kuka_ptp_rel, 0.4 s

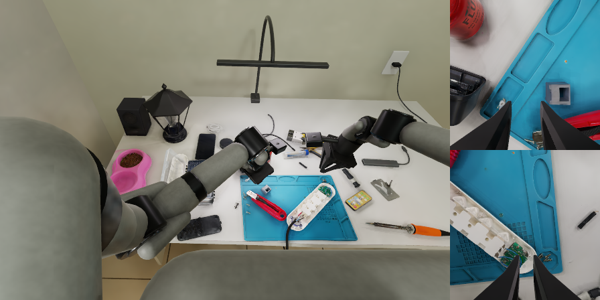R joints -29 60 -39 -105 -5 28 -66, 490 -249 107, 0 26 -97, 99 -14 -4, 13. L joints -18 8 -46 -96 -5 74 -23, 498 -56 56, 24 -27 -93, -82 -56 -4, 27. Torso joints 680. Base. Camera 61 60 639, 69 -1 -73, 0 -100 1

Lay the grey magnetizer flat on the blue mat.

R: GRIP(14.0)
L: PTP_REL {A1 -6.11, A2 -1.88, A3 -2.18, A4 6.54, A5 -0.25, A6 2.23, A7 -3.32}
L: GRIP(27.0)
